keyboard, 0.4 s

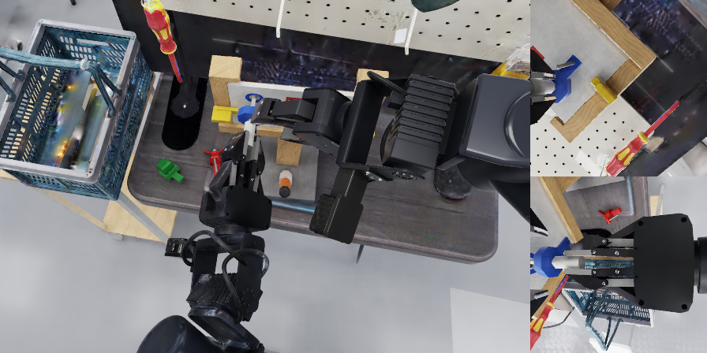R 14 525 261, -65 68 35, -70 -71 7, 51. L -27 565 246, 11 2 99, -71 -70 9, 15. Camera 857, 0 94 33, 100 0 0

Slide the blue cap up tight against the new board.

L> d2 r2 i1 x15
